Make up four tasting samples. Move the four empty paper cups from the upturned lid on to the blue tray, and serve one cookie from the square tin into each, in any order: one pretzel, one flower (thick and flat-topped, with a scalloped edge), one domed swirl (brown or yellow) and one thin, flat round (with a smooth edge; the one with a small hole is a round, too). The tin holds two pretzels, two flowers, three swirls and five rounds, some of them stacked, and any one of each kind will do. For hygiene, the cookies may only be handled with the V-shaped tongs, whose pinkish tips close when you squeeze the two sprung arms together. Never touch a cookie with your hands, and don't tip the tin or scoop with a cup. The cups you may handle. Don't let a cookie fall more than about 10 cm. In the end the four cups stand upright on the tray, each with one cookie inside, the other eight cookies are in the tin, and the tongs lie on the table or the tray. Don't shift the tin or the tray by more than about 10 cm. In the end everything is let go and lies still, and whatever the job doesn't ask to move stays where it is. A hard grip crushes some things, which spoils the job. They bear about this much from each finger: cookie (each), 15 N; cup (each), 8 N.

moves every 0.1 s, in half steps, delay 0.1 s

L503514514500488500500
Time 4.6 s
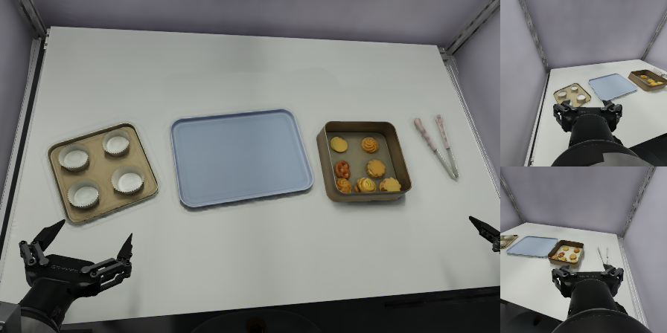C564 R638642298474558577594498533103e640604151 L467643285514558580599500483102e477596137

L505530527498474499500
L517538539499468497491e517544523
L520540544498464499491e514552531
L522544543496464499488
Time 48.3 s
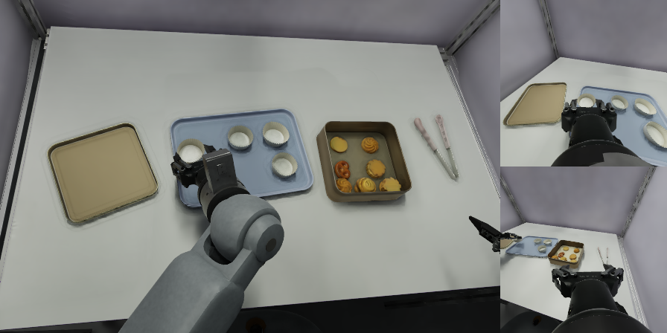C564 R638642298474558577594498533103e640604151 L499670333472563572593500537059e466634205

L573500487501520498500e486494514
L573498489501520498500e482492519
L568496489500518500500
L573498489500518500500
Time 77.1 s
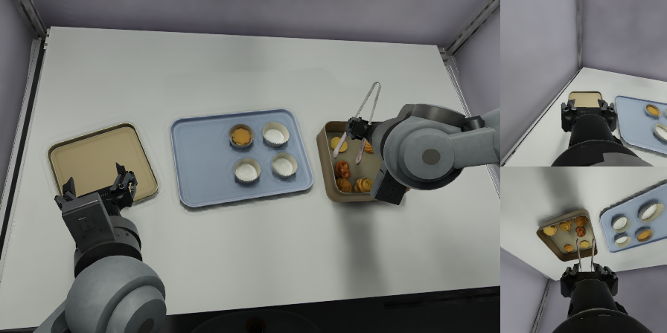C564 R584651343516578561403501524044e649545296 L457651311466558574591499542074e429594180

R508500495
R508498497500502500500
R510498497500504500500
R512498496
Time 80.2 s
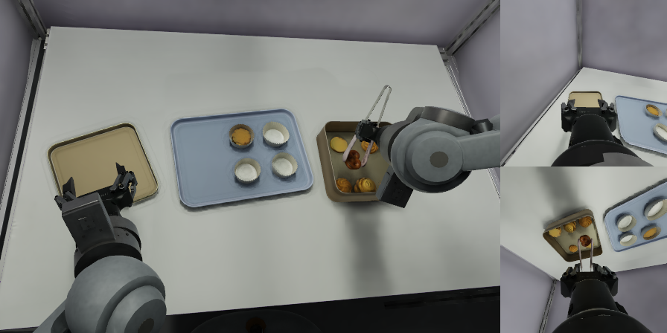C564 R588651341518578560404501527038e651545295 L457651311466558574591499542074e429594180

hold
hold
R478500496498494499500
R457500494498490499500
R437500497500486500500
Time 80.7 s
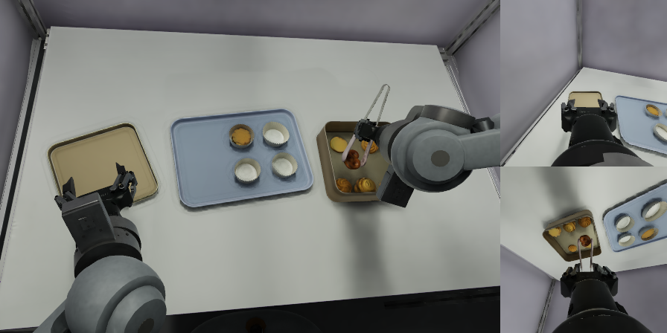C564 R584650341516578560403502524038e649545296 L457651311466558574591499542074e429594180

R431502495500484500500
R429502497500482500500
R429502497502484501500
R429502497502484501500
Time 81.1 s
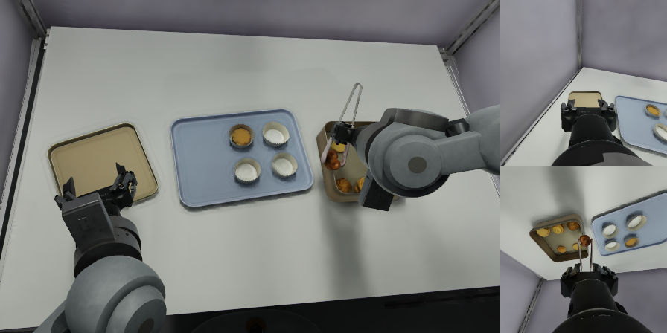C564 R570650340509578562401502513038e641545299 L457651311466558574591499542074e429594180

R427502494499484502500
R429500497500484500500
R429500497500484500500e453498512
R427502494500482500500
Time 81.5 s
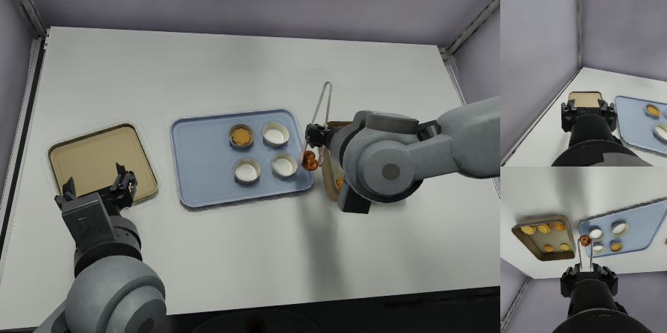C564 R556651338502578562400501501038e632546302 L457651311466558574591499542074e429594180

R429500497500484500500
R429500497500484500500
R429500495500484500500
R432502493502484501500
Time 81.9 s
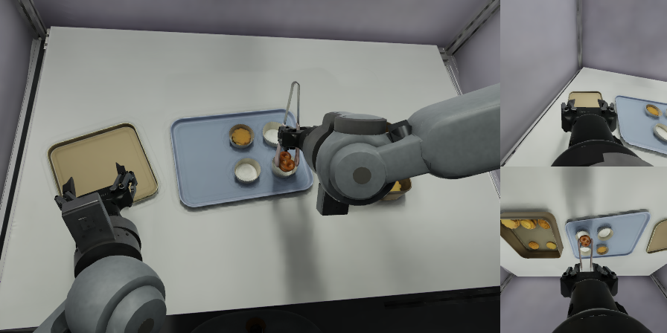C564 R542651337495578562401502489038e623547304 L457651311466558574591499542074e429594180

R433502496502484501500
R458502497500490500500
R464502499500492500500
R462506498500492500500e486520503
